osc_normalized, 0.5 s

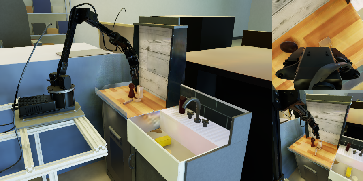R 372 116 123, 27 -15 -95, -54 -84 -2, 51. Camera -112 -847 421, 43 84 -33, 89 -45 -1

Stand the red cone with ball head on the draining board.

[-0.018, 0.179, -0.057, -0.016, -0.026, -0.125, -0.84]
